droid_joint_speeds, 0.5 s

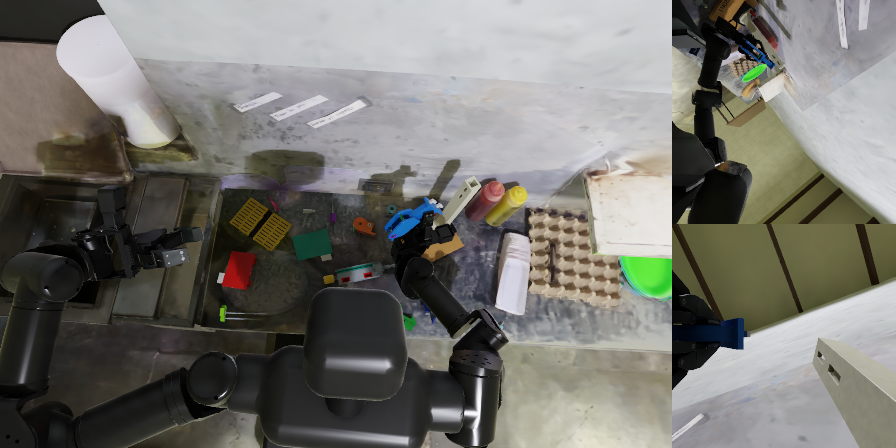R joints -18 -25 51 -78 -135 -15 98, 441 -185 332, 23 -4 97, 91 37 -20, 14. L joints 97 62 110 -119 123 60 -61, 247 298 539, 20 -98 1, -60 -11 79, 107. Camera 37 29 1284, 34 2 -94, 8 -100 1

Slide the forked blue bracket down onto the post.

[0.04, 0.05, -0.08, 0.00, -0.04, 0.08, -0.03, 1.00, 0.00, 0.00, 0.00, 0.00, 0.00, 0.00, 0.00, 0.00]
